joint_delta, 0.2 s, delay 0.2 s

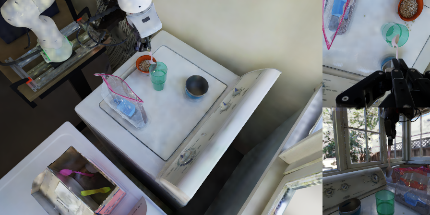R joints 7 14 0 -78 9 92 -19, 622 119 381, -3 16 -99, -41 90 16, 2. Camera 1019 -249 984, -30 33 -89, 74 67 0

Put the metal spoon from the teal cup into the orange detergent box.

R463497491542485468382498
